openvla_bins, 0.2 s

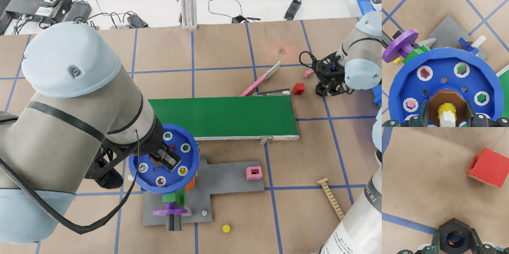R 485 -138 903, 5 40 91, -35 -85 39, 38. L -61 56 502, 16 38 91, -74 -56 37, 46. Camera 807, -5 -40 -91

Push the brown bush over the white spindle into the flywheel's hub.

128 128 128 128 128 128 0 128 128 128 128 128 128 173
